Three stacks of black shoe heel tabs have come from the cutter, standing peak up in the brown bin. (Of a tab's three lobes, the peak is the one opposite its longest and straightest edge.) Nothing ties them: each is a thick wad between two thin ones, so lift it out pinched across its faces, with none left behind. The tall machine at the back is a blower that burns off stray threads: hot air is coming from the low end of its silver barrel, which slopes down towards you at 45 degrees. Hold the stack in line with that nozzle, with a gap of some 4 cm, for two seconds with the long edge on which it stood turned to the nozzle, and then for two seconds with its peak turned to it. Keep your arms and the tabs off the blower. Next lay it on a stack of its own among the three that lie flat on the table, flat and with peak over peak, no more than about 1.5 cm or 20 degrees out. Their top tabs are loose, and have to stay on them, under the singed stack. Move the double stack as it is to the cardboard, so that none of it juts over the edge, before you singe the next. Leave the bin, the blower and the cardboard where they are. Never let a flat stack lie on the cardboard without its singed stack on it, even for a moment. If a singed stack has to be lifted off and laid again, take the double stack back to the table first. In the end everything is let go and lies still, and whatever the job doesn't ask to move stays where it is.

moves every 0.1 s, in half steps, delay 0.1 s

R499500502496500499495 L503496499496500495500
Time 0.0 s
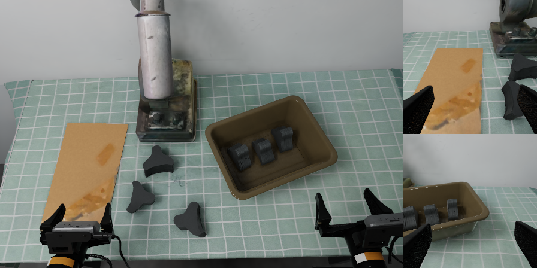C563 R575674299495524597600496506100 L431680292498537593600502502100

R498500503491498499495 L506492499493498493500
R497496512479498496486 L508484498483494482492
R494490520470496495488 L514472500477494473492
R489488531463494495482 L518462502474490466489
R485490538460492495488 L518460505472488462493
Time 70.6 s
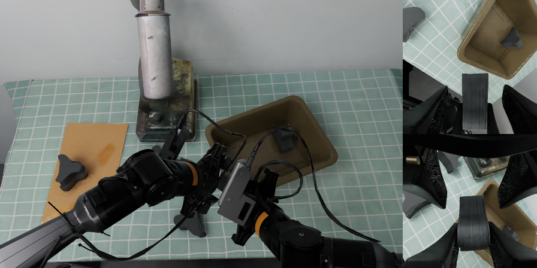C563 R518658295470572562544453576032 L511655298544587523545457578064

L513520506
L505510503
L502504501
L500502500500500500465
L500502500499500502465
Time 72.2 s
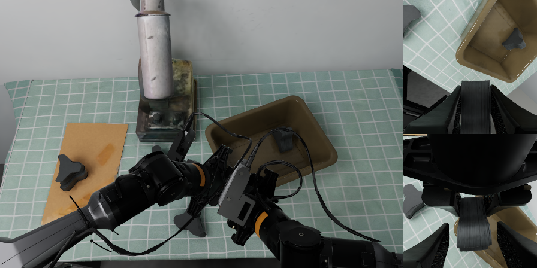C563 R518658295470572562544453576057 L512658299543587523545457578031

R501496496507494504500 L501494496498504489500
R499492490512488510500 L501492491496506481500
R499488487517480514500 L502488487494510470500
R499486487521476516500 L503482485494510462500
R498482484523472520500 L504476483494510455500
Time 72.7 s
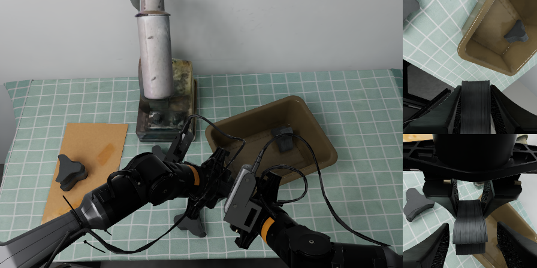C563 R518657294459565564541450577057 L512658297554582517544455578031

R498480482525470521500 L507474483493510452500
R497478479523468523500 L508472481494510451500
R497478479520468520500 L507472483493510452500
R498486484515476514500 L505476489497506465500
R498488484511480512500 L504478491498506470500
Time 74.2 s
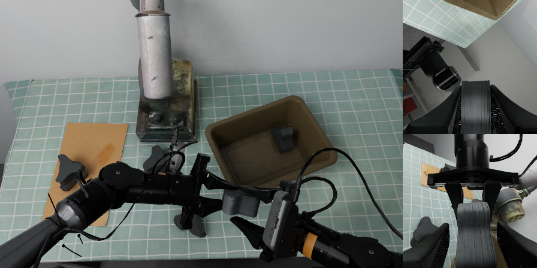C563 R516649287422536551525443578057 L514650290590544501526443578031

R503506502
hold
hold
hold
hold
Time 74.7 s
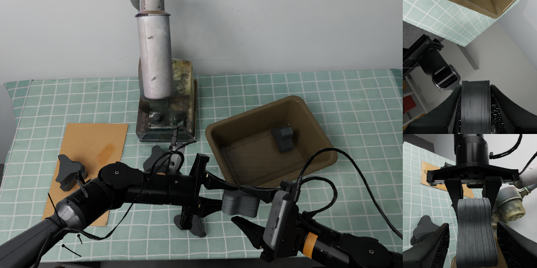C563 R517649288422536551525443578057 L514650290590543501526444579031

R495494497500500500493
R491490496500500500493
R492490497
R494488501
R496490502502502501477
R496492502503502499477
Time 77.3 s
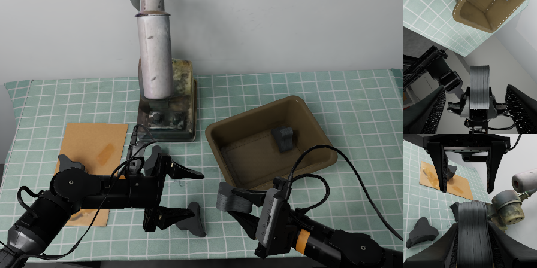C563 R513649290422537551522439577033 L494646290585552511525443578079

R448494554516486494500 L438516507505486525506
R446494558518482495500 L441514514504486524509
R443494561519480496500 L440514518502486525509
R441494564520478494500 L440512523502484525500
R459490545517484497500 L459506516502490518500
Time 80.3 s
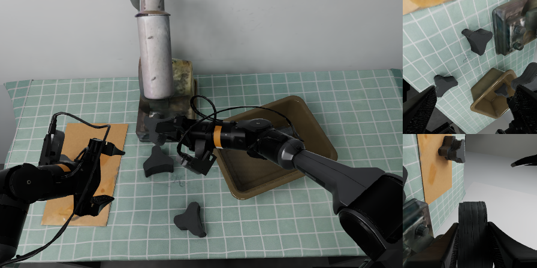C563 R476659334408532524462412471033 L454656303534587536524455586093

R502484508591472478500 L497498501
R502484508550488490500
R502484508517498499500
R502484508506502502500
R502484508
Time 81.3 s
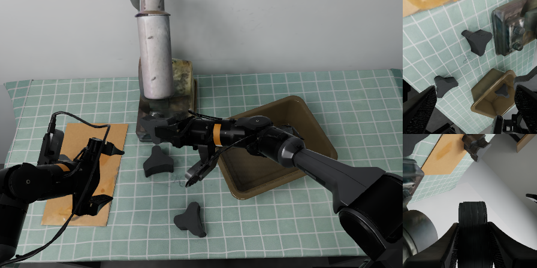C563 R475657335408532524460435435033 L453655303533587536525455586093

R502494504
hold
hold
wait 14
R500500500461512512500
R499500497419526526500
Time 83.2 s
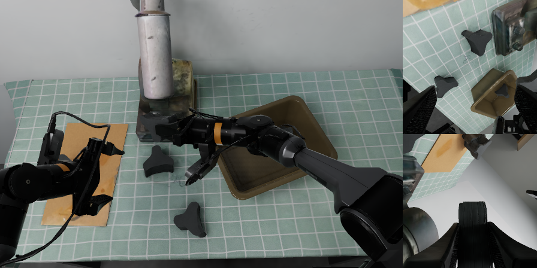C563 R476657336408531525460432439033 L453655303533587536525455586093

R499500497386536535500
R499502497374538539500
R501506496371538540500
R501508496371538540500
R500508493369538539500
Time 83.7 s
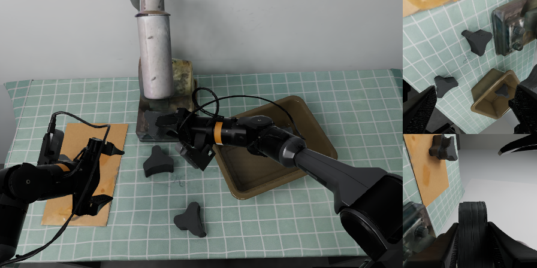C563 R476658336408529526473404511033 L453655303533587536525455586093

R500508493369538539500
R498508492369538539500
R498506492372540538500
R498506492372540538500
R498508492370540537500
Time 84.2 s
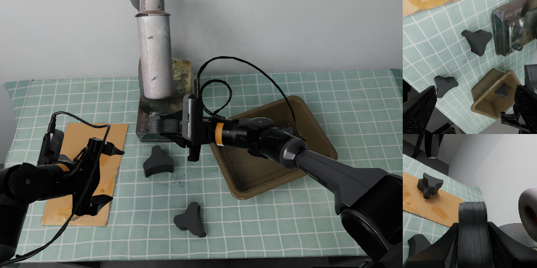C563 R477659335409529529515457589033 L453655303533587536525455586093

R497508491371538540500
R497508491371538540500
R496508488372538538500
R496508488373538536500
R496508488414524525500
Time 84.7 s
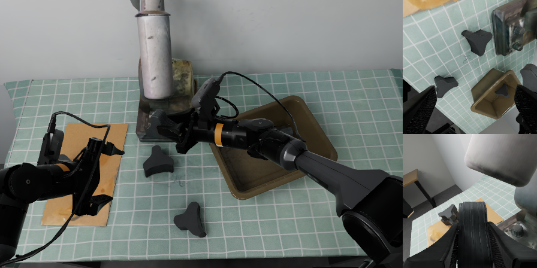C563 R476658333410530531542549576033 L453655303533587536525455586093

R495508489456510512500
R495508489487500501500
R495506489
R495506489
R495504489
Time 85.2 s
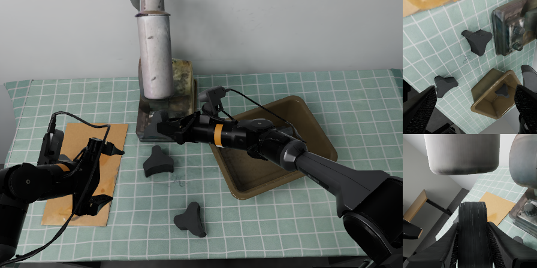C563 R476658333410531530543565562033 L453655303533587536525455586093

R496504492
R497504493
R499504497
hold
hold
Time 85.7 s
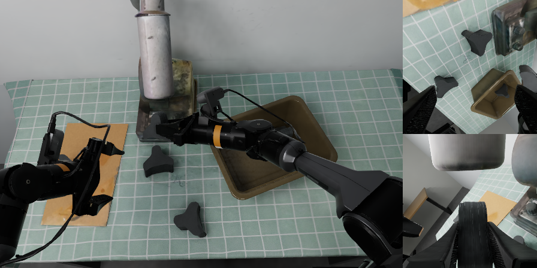C563 R475658332410531530543565563033 L453655303533587536525455586093

hold
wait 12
R500500500544486488500
R500500500586472475500
R500498500618462465500
R499498502627460464500
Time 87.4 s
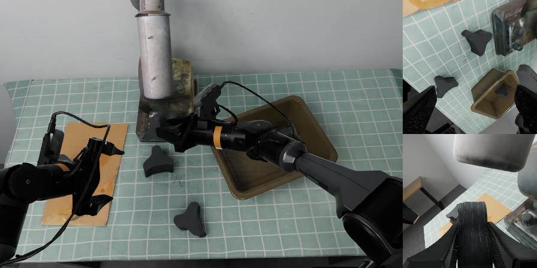C563 R476659331409531529540540583033 L453655303533587536525455586093

R499500502628460462500
R501502503628460462500
R501502506630462463500
R503502507630460463500
R503502509630462463500
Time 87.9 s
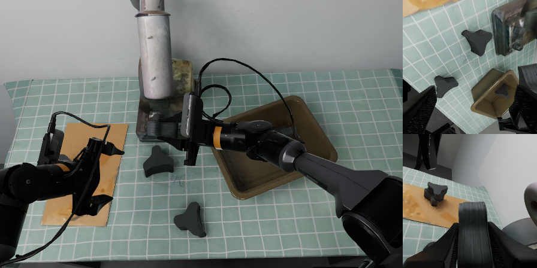C563 R476659332408529527504440580033 L453655303533587536525455586093

R503502509628462462500
R502500508630460463500
R502498508630460463500
R501502498589474477500 L509500501
R500508488550490492500 L518500502
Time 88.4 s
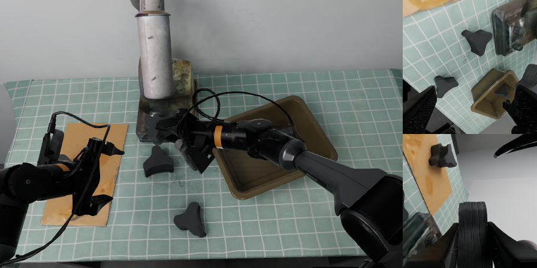C563 R476659334408530525471405508033 L453655303533587536525455586093

R498522463523500505500 L534498506
R495528442514504512500 L548498510
R494518443513502513500 L544496512500498500500
R493514445513504513500 L551498514
R494512448512506515500 L553498513
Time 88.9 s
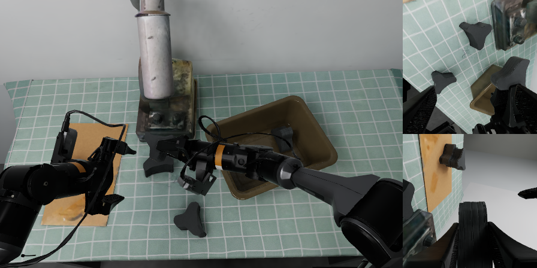C563 R476666324407525528471405487033 L461655304533588534527457586093

R495512449512506515500 L552498512
R498504467508504513500 L537498510
R499500480506504509500 L535496509501496498500
R497502486503504507500 L535496509
R497506486 L533496508
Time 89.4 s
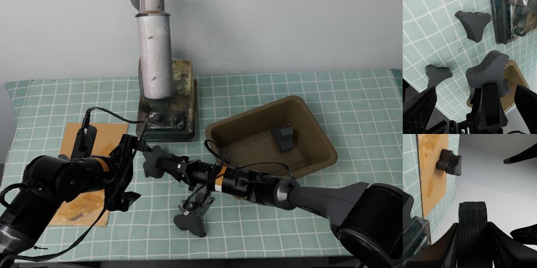C563 R475668316406517531476405480033 L470656305532589533526458587093

R498506489 L529496507
R498506492 L524496506
R499506494498502503500 L520496506
R499504497 L520496506
L522498507501500498500
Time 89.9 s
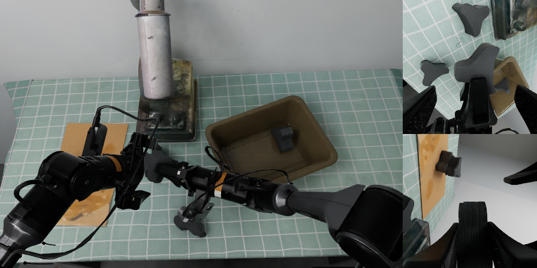C563 R475668314406516532477405479033 L474656306531589533525459587093

L523496505
L517496504
L512496503
L508496503
L507498504
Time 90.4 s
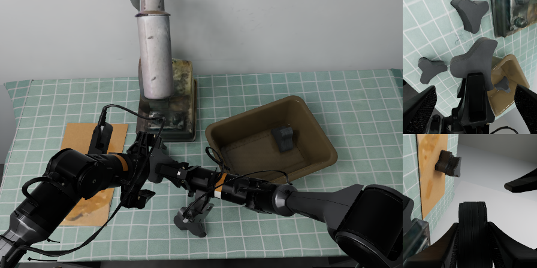C563 R475669314406515532477405480033 L476656306531589532525459588093

L505498503
L505498503
L504498501
L504498501
hold
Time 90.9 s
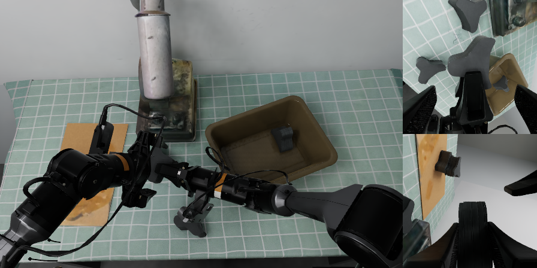C563 R475669314406515532478404481033 L476656307532589533525458587093

hold
hold
L496506502495500504500
L493510503491500506500
L487524506481498514500
L480536506472496520500
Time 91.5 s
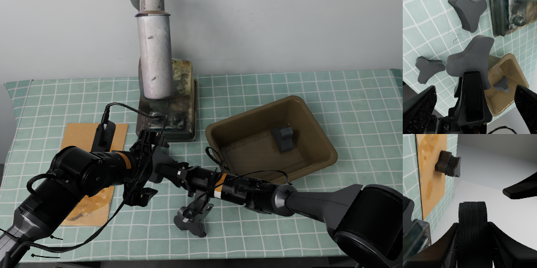C563 R475669314406515532478404481033 L477657308530590530526462589093

L478544507474496519500
L482544505478496515500
L488538504483496511500
L491532503488498507500
L493526503493498503500
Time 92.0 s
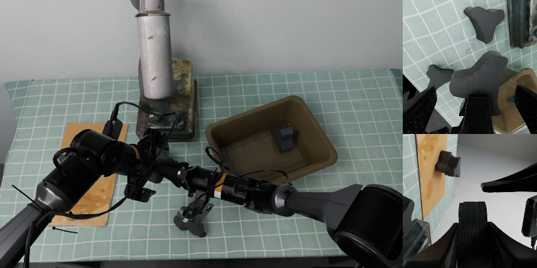C563 R475669314406515532478404481033 L475665310521596518528476593093

L496522502
L497522501
L497524501
L497520498
L497518498496500502492
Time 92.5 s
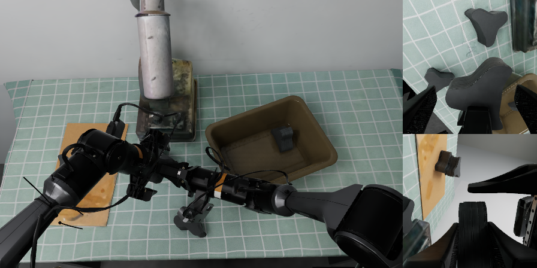C563 R475669314406515532478404481033 L475668311520596518527477593093

L498518496496500502492
L498516496
L495512497
L496510495497500501464
L496508495497500501464
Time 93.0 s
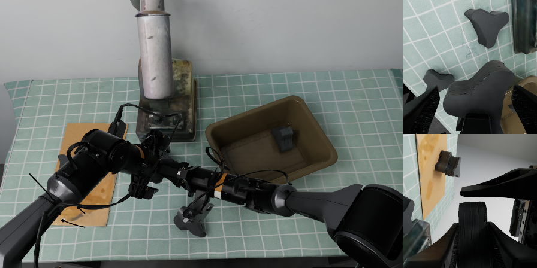C563 R475669314406515532478404481033 L476669311520596518527477593072

L494508494497500501479
L497506498499500502494
L498506496499500502494
L498504496500500500495
L497504498500500500505
hold
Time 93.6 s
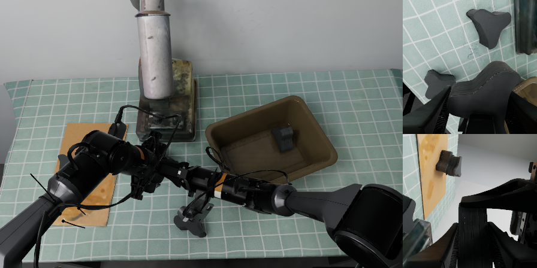C563 R475669314407516532477404482033 L475670311520597517527478594056

R498496499
R500494500
R500494500
R500496500
R499496502
R499494502
R500496500
R499496502
R499496502
R500496500
R499496502
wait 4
L500498500500500500514
L500500500500500500511
L500498500498498499505
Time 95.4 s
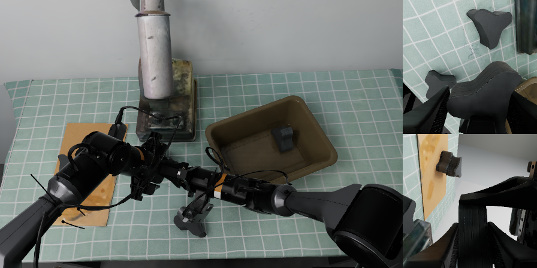C563 R475668314406515532478404481033 L475671310520597517528478593066

R503506499
R503508499
R503508499
R503508499 L502502504
R503508499 L504508505
R503506499 L504508505
R503506499 L504508505
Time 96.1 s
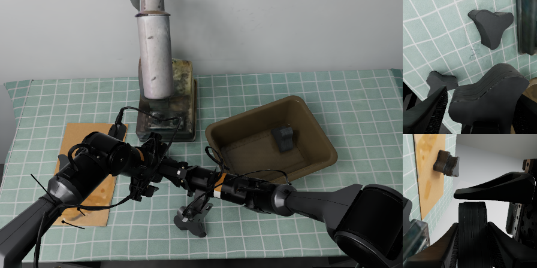C563 R475668314406514532479404480033 L475671310519597517528478593066

R503506499 L503508502
R502506501 L503508502500498500484
L503508502500498500484
L503508502500500500492
L502506501499500502494
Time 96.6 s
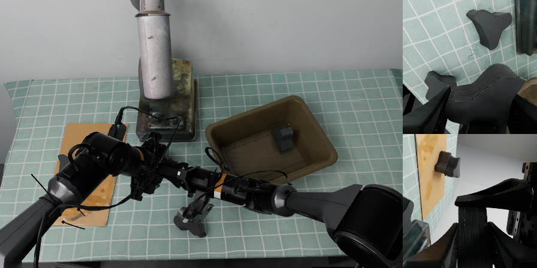C563 R475669314406515532478404481033 L475671311520596518528477593056

L502504501499500502494
L502504501500500500494
L500502500500500500504
hold
R498496499
R498496499
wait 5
R500498500502500501517
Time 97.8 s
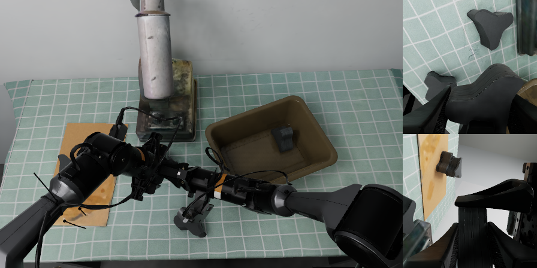C563 R475669314407516532477404481033 L475672311519597517528478594056

R500498500502500501517
R500498500500500500510
L500496500
R501504503 L502496501
R501504503 L502496501
R511502498 L493498503
R522500493 L487498506
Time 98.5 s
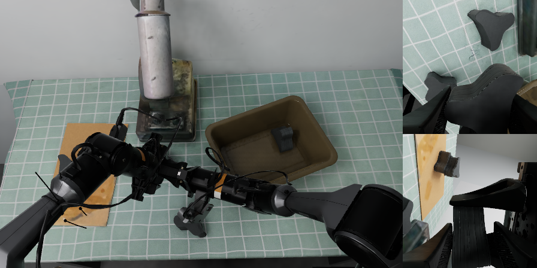C563 R475668314406515532478404480048 L475672311519597517527478594056

R545496482 L473500511
R567496475 L460504514
R564496475 L462504511
R555494479 L471504505
R533496486457506518500 L484500502
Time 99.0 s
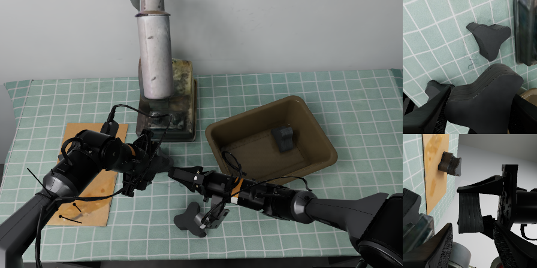C563 R485667310407515532478404481048 L469673314519597517528478594056

R517498492413512534500 L494498498
R506500494379516545500
R506500499368520548500
R506502499366520548500
R504504498364520550500
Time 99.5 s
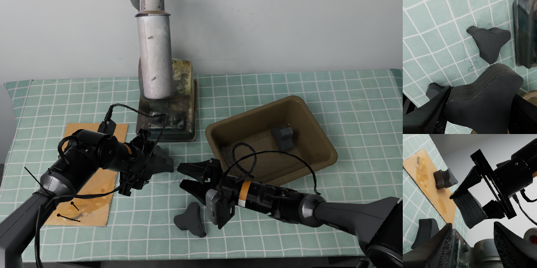C563 R487667309407514533506415552048 L468674314519597517528478594056

R502506497364520550500 L503500492498504499500
R501506496364520550500 L509502487499510502500
R507508500407516532500 L518508473498522506500
R513512506447514511500 L527514463498534511500
R527520520474518492500 L532518454497544512500
